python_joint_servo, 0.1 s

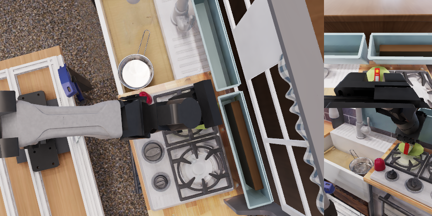R joints -8 93 49 1 -7 -6, 400 -42 55, 74 2 -67, 2 -100 0, 9. Camera 306 -71 894, 2 6 -100, 97 -23 0
arm.servo_j([-0.145, 1.625, 0.857, 0.025, -0.125, -0.109])
arm.gripper.move(0.009)

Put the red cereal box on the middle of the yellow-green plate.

arm.gripper.move(0.013)
